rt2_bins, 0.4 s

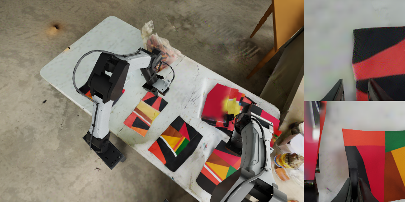R 384 -220 77, 1 -33 -94, -100 -4 0, 9. L 384 221 28, 3 -46 -89, -100 -4 -1, 29. Camera 63 -25 787, 31 29 -90, 68 -74 0

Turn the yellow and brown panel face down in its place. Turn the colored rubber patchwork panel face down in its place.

0 128 128 128 128 128 128 238 127 128 144 135 129 128 178
